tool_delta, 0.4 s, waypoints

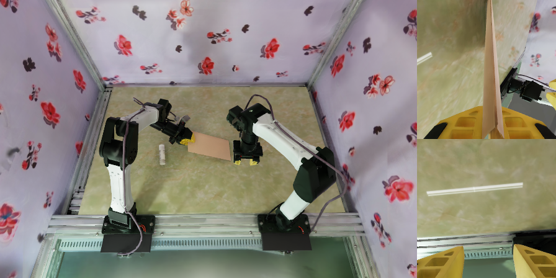R 143 792 374, 0 98 -19, 100 -1 -5, 39. L -68 857 505, 84 49 -24, 51 -86 3, 6. Camera 960, 0 86 51, 100 0 0

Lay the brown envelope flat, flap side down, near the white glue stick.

R500500500500500500501 L501501499501500500545
